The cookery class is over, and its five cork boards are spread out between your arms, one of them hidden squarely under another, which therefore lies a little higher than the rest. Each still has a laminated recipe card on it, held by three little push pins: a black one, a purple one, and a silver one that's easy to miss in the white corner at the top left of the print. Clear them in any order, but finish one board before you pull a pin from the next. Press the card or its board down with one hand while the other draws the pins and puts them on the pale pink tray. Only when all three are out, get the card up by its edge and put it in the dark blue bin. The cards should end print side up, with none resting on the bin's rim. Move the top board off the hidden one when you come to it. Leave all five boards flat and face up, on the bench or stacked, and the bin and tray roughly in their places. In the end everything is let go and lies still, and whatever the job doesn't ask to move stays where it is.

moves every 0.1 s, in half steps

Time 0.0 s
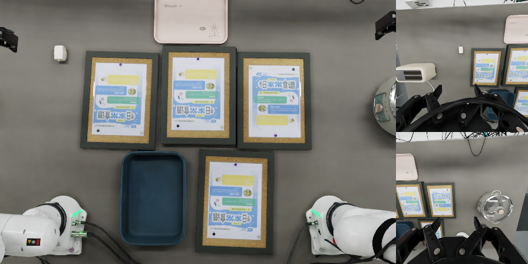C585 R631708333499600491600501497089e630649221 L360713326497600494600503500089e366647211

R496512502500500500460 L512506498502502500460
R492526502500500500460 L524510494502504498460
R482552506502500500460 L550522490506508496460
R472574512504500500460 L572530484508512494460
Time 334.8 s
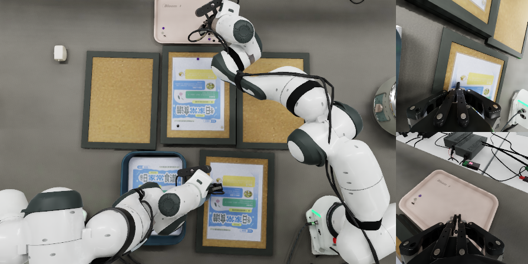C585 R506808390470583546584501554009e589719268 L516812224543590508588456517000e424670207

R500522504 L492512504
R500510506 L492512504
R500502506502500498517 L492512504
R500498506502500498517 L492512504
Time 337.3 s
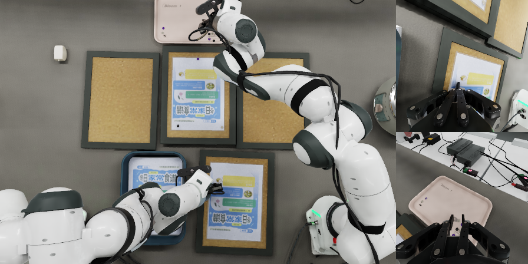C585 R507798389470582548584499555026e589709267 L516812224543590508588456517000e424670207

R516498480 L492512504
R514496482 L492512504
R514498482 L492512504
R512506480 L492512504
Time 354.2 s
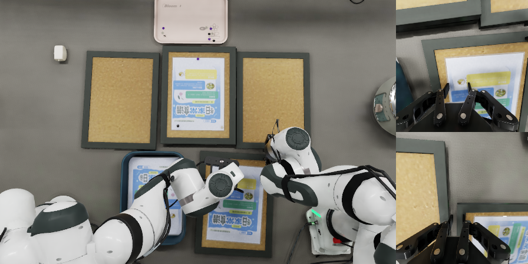C585 R567813255496599489498489401029e607650213 L518814226504600493599495487055e428674200

R490480490500508504512
R486478492502508504500
R484476494502508506500
R482476494502508506500
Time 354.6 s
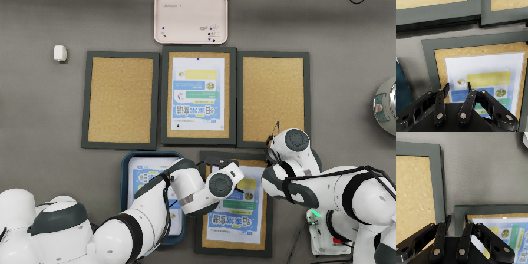C585 R568813253498599489497489401041e607650213 L518814226504600493599495487055e428674200

R480474494502506506500
R480474496502506506500
R480474496502506506500
R482474496502506508500
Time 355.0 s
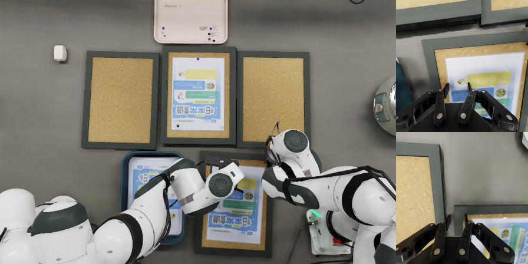C585 R568813253499599489497489401041e608650213 L518814226504600493599495487055e428674200

R482476498502506508500
R482478498502506508500
R486484500502504506500
R492492502
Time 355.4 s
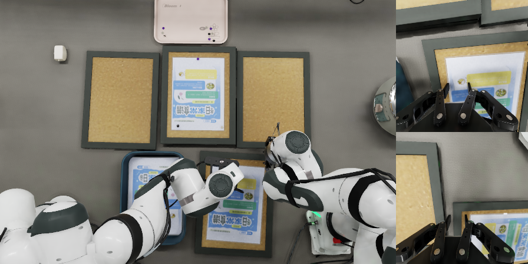C585 R566811252496599489496489401041e610649212 L518814226504600494599495487055e428674200

R496502504
R496508506
R496510506
R496514508
R496516508
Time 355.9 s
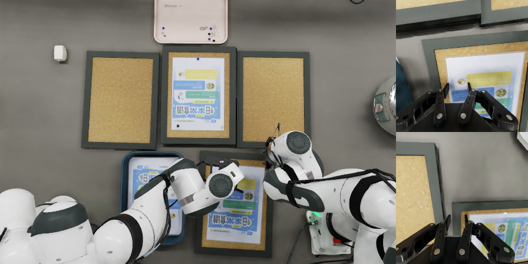C585 R566811252495599489494489401041e611649212 L518814226504600494599495487055e428674200

R496518508
R496520510
R496522510
R496522512
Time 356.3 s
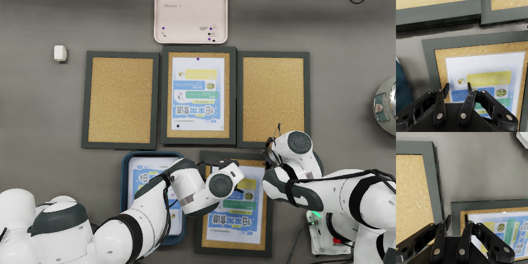C585 R566811251494599488494488401041e611649212 L518814226504600494599495487055e428674200

R498524512
R498524514
R498524516
R498524516
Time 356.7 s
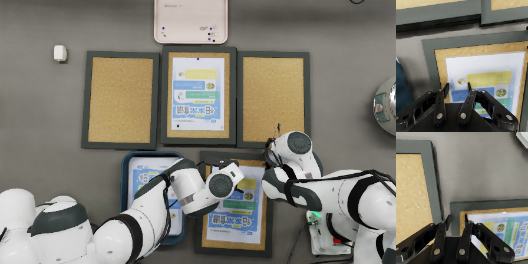C585 R566811251494599488494488401041e610649212 L518814226504600494599495487055e428674200

R498524516
R498524518
R498522518
R498522516
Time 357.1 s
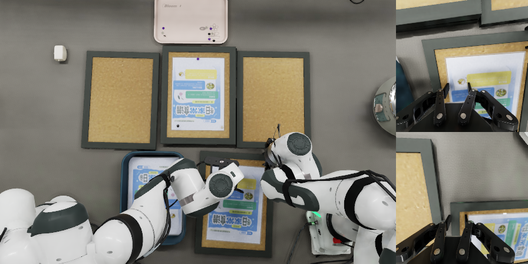C585 R566812251494599489495489401041e608650212 L518814226504600494599495487055e428674200

R498518516
R496514516
R498512516
R498510512
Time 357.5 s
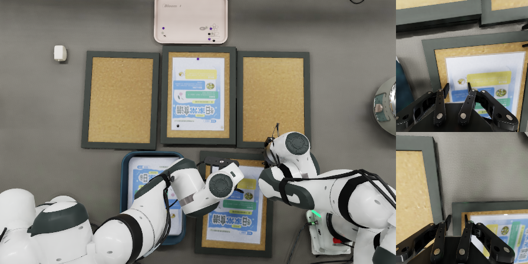C585 R566814252495599490495489401041e606650213 L518814226504600494599495487055e428674200

R500506506
R500504502
R502504500
R502504500
R502504500
R502504500
R502504500
R502504500
R502504500
R502504500
R502504500
R502500500
R502498500
R502498500500500500493
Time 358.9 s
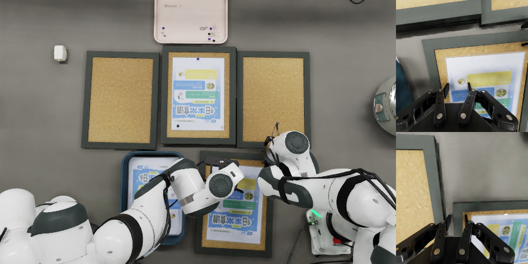C585 R565814253495599490495489401041e605651213 L518814226504600494599495487055e428674200

R502498500500500500493
R502498500500500500493
R506494502e510496498
R506494502
R506494502
R506494502
R506494502
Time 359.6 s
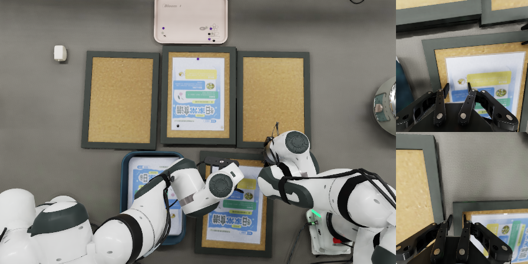C585 R565814253495599489495489401034e606650213 L518814226504600494599495487055e428674200

R504494500
R502494496
R498496492
R500496492
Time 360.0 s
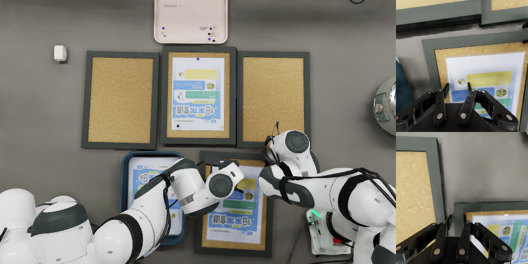C585 R566814253495599490496490401034e606650213 L518814226504600494599495487055e428674200

R500496492498502500492 L500502500
R500496494498502500492
R500496494498502502466 L500502500500502498500
R500496500500500502474 L500504500
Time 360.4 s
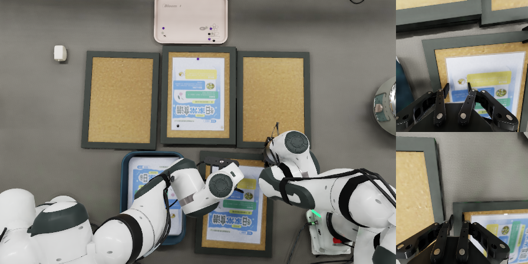C585 R566814253496599489495489401026e606650213 L518814226504600494599495487055e428674200

R500496500500500502474
R500496500500500502475
hold
L500504498
L502504498
L502504496
L502504496
L504504496
L504504494
L506504492
L506504490
L508504490
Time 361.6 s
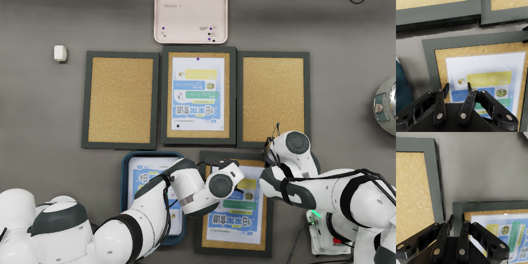C585 R566813252495599490495489401026e607650213 L518814226504600494599495487055e428674200

L510504488
L510504486
L512504484
L512504484
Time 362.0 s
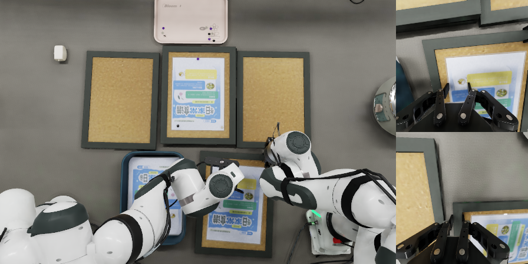C585 R566813252495599490495489401026e607650213 L518814226504600494599496486055e428674200

L514504482
L516504480
L516504478
L518504478
L520504478
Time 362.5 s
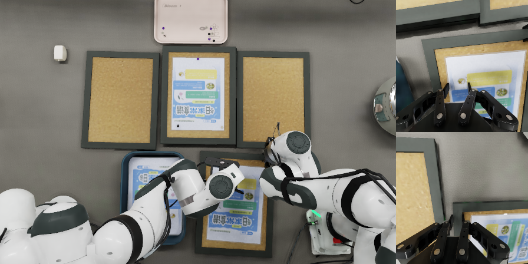C585 R566813252495599490495489401026e607650213 L518814225504600494599496486055e428674200

L520504476
L522504476
L522504476
L524504474
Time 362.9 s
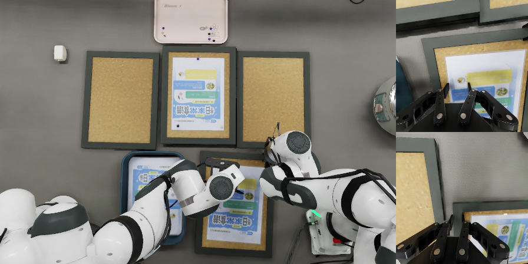C585 R566813252494599490495489401026e607650213 L518814225503600494599496486055e428674199

L524504474
L526504474
L526504474
L528504474
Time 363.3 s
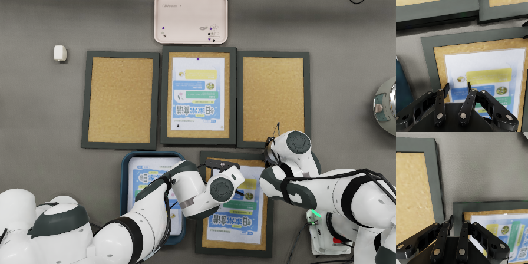C585 R566813253494599490495489401026e607650213 L519814224503600495599496486055e428674199

L528504476
L530504476
L532504476
L532504476
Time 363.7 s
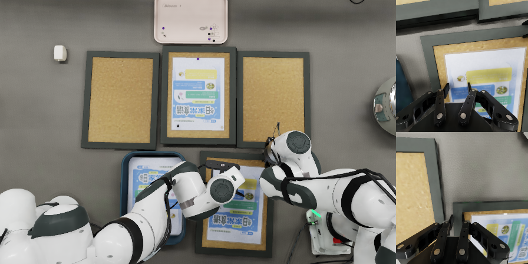C585 R566813253494599490495489401026e607650213 L519814223503600495599496486055e428674199

L532504476
L534504476
L534504476
L534504478
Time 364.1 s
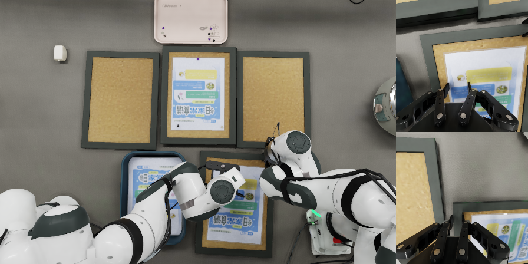C585 R566813253494599490495489401026e607650213 L519814222503600495599496486055e428674198

L534504480
L532504482
L532504482
L532504484
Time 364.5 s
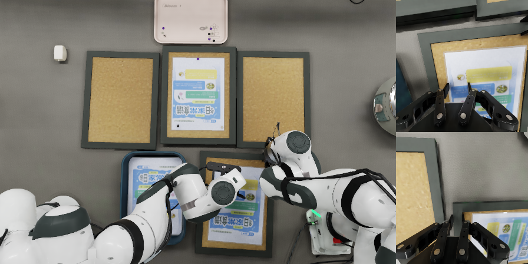C585 R566813253494599490495489401026e607650213 L520814221504600495599496486055e429674198

L526504488
L518506492
L510506496
L510506498
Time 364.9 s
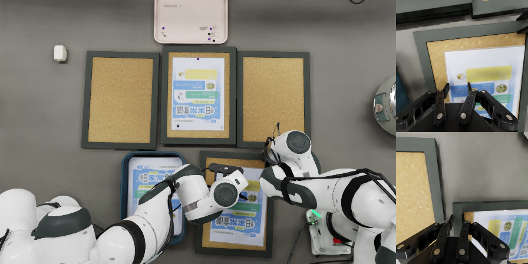C585 R566813253495599489495489401026e607650213 L522814220504600495599495486055e429675198

L510506498
L510506498
L510506498
L510506498
L510506498
L510506498
L510506498
L510506498
L510506496
L510506496
L510506494
L510506494
L510506492
L510506492
L510506490
L512506488
L512506486
L512506484
L512504482
L512504482
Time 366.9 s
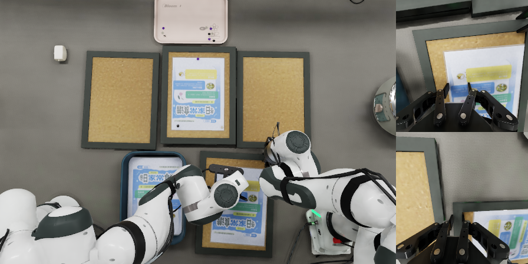C585 R566813252495599489495489401026e607650213 L522814219504600495599495486055e429675197

L510504484
L510504484
L510504486
L510504488
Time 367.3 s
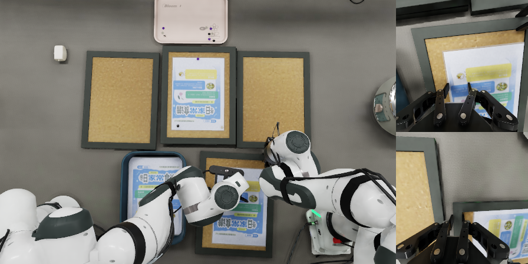C585 R566813252495599489495489401026e607650213 L522814218504600494599495486055e429675197

L510504488
L510504486
L510504486
L510504484
L510504484
L510504484
L510504484
L510504486
L510504486
L510504486
L510504486
L510504486
L510504486
L510504486
L510504486
L510504486
L510504486
L512504492
L514504498
L516504498
L518504498
L518502498
L518500498
L520496498
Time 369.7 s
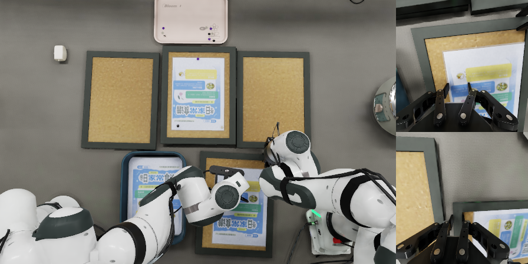C585 R566813252495599489495489401026e607650213 L522814218503600494599496486055e430675197

L520492498
L522488498
L524482498
L526476498
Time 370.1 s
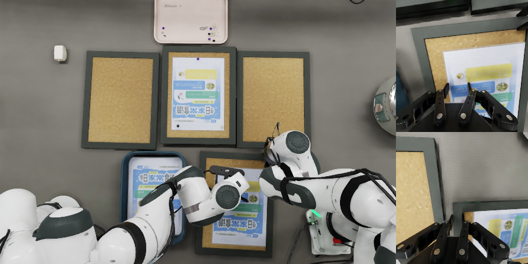C585 R566813252495599489495489401026e607650213 L522814218503600494599496486055e430675197

L528470498502498496500
L528462500506498492500
L530456500510498488500
L532450502514500484500
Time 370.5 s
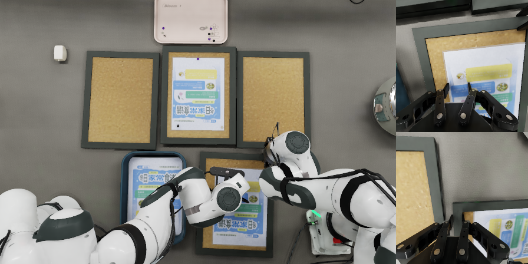C585 R565813252495599489495489401026e607650213 L522813218502600496599497487055e430675195

L532444502518500478500
L532440504520500472500
L532434506522500468500
L530428506522498466500
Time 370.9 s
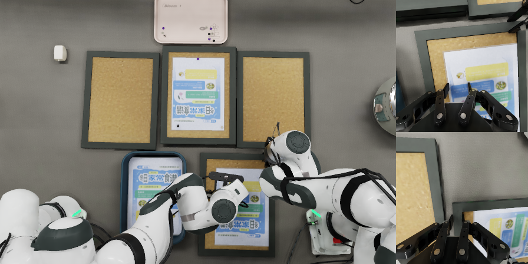C585 R566813253495599490495489401026e607650213 L524813217509599505599492487055e429674191

L528424506522498466500
L528422506520498466500
L528422506518498464500
L530424508516494464500
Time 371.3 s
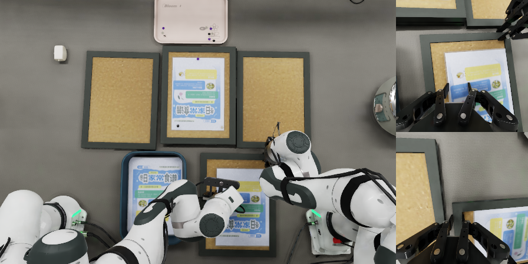C585 R566813253495599490495489401027e607650213 L524810217519597516598483488055e426672185

L530424510514488466500
R496500498 L530426512512484466500
R496500498 L530426512510482468500
R496500498 L530428512506480468500
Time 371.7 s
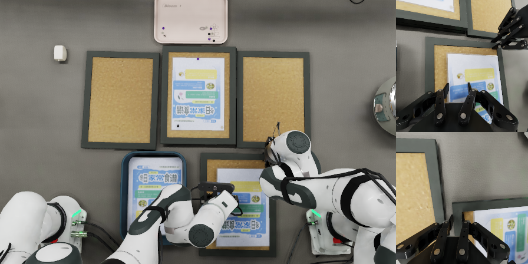C585 R566813253495599490495490401027e607650213 L525806218528593524596473496055e423672178

R496500498 L530432512504480468500
R496500498 L530434512502482468500
R496500496 L530436512502482468500
R496500496 L532434512500486468500
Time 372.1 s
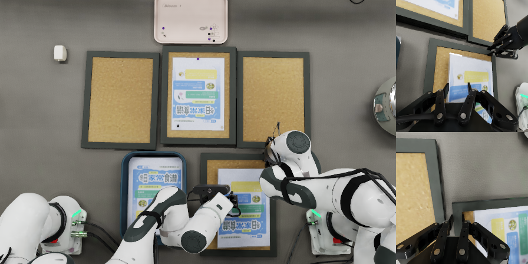C585 R566813253495599490495490401027e607650213 L525802218534590528593463504055e421671174

R496500496 L534432512500488468500
R496500496 L536426512496496468500
R494498498 L538422512494500468500
R496500496 L534418512490506472500
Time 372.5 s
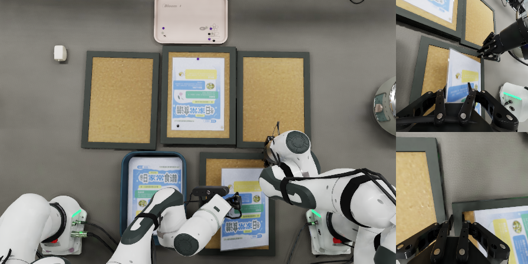C585 R565813254494599491494490401027e607650213 L531796218546584529587451505055e420670174

R504502492 L520422510484510480500
R512506488 L518416510480518484500
R514506486 L520406510478526486500
R514506486 L524398512478530488500
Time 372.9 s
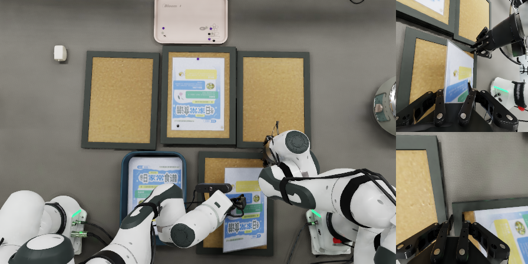C585 R564813254494599491494491401027e607650213 L535792216553583518584446504055e420667187

R512506488 L528392516478530490500
R510504490 L530398518484528492500
R506502494 L528412516488526496500
R504500498 L524430512492522498500
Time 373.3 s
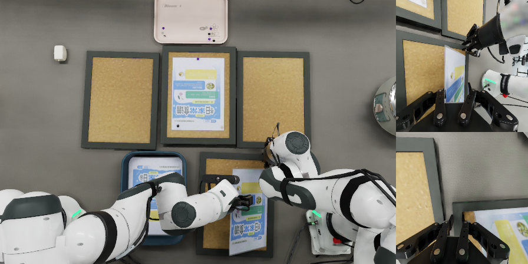C585 R566813252495599490494489401026e607650213 L540782217557582502582443501055e416663207

L520444508496518498500
L510458506500512498500
L504470508502508498500
L500476510504506498500
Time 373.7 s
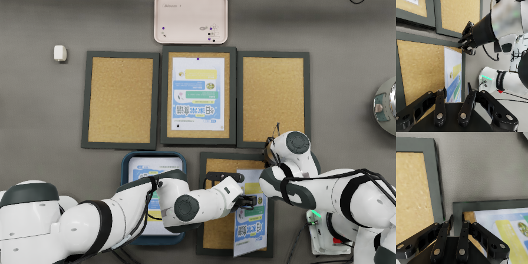C585 R566813252495599489495489401026e607650213 L542779216557582497582443499055e414662212

L500478512504506500500
L500478516504506500500
L500478516506506498500
L498478516504504498500
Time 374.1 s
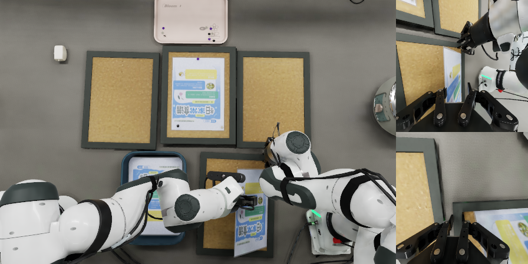C585 R566813252495599489495489401026e607650213 L543778217557582497582442497055e414662212

L496482512
L494486504
L492490500
L492492496
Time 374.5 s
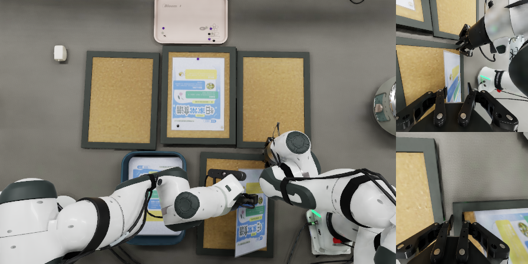C585 R566813252495599489495489401026e607650213 L543776218558581497581442496055e413662213

L492496496
L492500498
L492504500
L492504500
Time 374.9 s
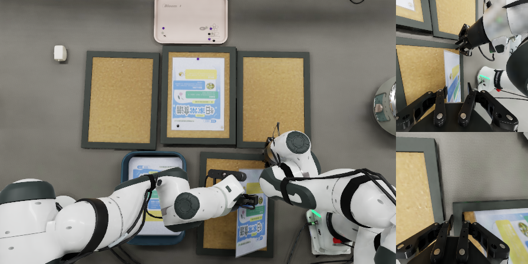C585 R566813252495599489495489401026e607650213 L543776218558582497581442496055e412662213

L494504500
L496502500
hold
hold
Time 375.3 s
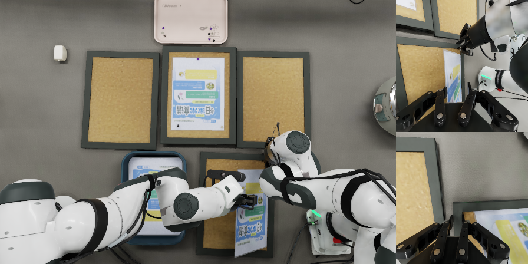C585 R566813252495599489495489401026e607650213 L542776218557582497582443496055e412661212

hold
hold
hold
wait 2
R500496500500502500514 L502500500500500500460
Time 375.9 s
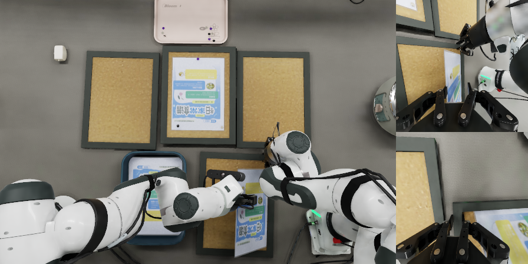C585 R566813252495599489495489401026e607650213 L542776218557582497582443496055e412661212

R502490498500502500507 L502500500500500500460
R502488498500502500510 L502500500500500500460
R504486498 L502500500500500500461
R508480494 L502500500500500500476
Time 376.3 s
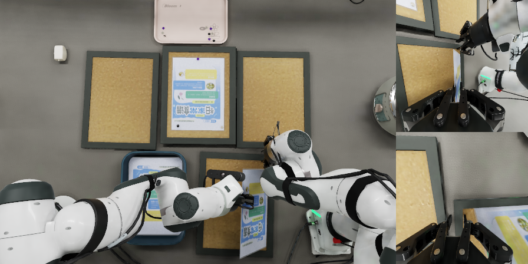C585 R564811253493599490495489401036e610649212 L542776218557582497582443496009e412661212

R512474492 L502500500500500500486
R514456494500496496507
R512438496500494496507
R504436520500482498506
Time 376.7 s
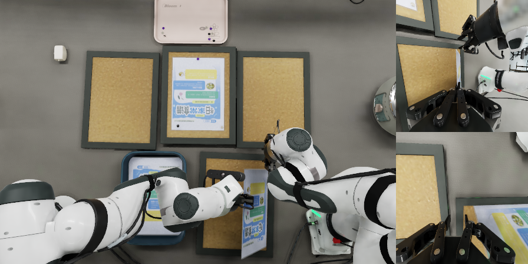C585 R564806254495599490497490401042e617648211 L542776218557582497582443496002e412661212

R496438542502470500500
R496460542502474500500
R492482560504468498500 L502488500
R490502572504462494500 L502476500
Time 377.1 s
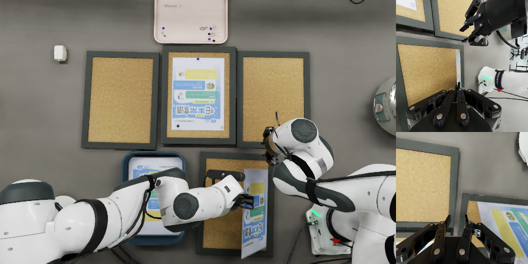C585 R561795261491599490511491401042e626646209 L542776218557582497582442496002e412661212

R492512570504464492500 L502472500
R488522582504462490500 L500446500500502500498
R484530590504458490500 L496426498500504502498
R484534582504462488500 L492424496500506502498
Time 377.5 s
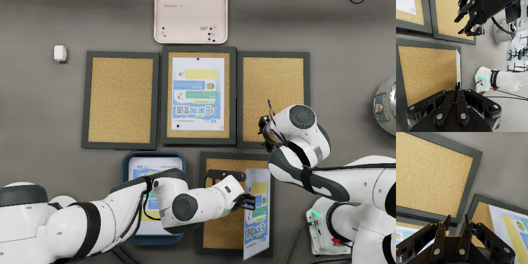C585 R559792271491599491530494405042e622647212 L543769218559581498581441496002e409659211

R482538590504462488500 L484424492500520504498
R479540594504460488500 L476432492500532504498
R482538586502464490500 L474448498500534504498
R480540590504462490500 L472460502500536502498
